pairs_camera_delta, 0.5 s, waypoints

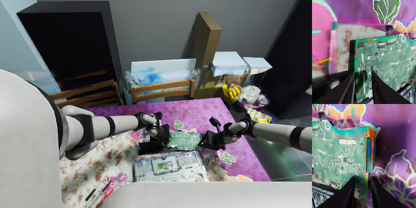R 225 198 749, -51 43 74, 85 37 38, 22. L 62 172 768, 53 44 72, 84 -35 -41, 22. Base. Camera 695, 0 -69 -72

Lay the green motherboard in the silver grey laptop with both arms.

R: position x=-1 y=-2 z=+0 rotation rx=+0.1 ry=-0.2 rz=+0.2 grip=-14 | L: position x=+1 y=-1 z=-1 rotation rx=+0.0 ry=+0.2 rz=+0.3 grip=-15 | base forward=+0 left=+0 turn_left=+0.0
